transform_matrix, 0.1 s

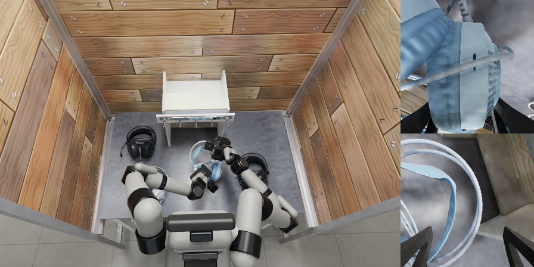R 466 -89 213, 55 45 -71, 84 -29 46, 74. L 357 -13 119, 53 6 -85, -61 72 -33, 52. Camera -105 16 1394, 48 -2 -88, -2 -100 2
right matrix: -0.005 0.838 0.545 0.466 0.846 -0.287 0.449 -0.089 0.533 0.464 -0.708 0.213; gripper: 0.074
left matrix: -0.596 -0.606 0.526 0.357 -0.687 0.724 0.056 -0.013 -0.415 -0.328 -0.849 0.119; gripper: 0.052

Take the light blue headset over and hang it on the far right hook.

right matrix: 0.001 0.837 0.546 0.467 0.849 -0.289 0.442 -0.091 0.528 0.464 -0.711 0.211; gripper: 0.073
left matrix: -0.586 -0.605 0.539 0.362 -0.690 0.721 0.060 -0.013 -0.425 -0.337 -0.840 0.123; gripper: 0.011
